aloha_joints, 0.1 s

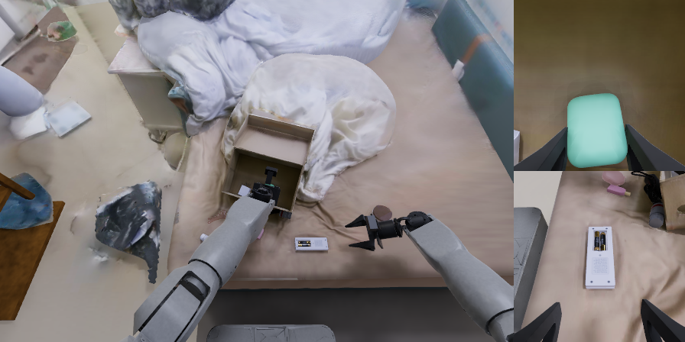R joints -6 -36 25 60 -6 27 71, 445 -272 107, 0 84 -54, 100 0 1, 64. L joints 21 5 -39 -50 28 26 -12, 649 8 58, 59 -17 -79, -29 -96 -1, 44. Torso joints -351. Base. Camera 161 61 976, 54 -1 -84, 0 -100 0
[0.363, 0.095, -0.687, -0.879, 0.492, 0.451, -0.204, 0.49, -0.107, -0.630, 0.432, 1.055, -0.097, 0.468, 1.238, 0.71, -0.351, 0.000, 0.000, 0.000]

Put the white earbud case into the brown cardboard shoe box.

[0.361, 0.095, -0.687, -0.883, 0.492, 0.451, -0.204, 0.33, -0.107, -0.630, 0.432, 1.055, -0.097, 0.468, 1.238, 0.72, -0.351, 0.000, 0.000, 0.000]
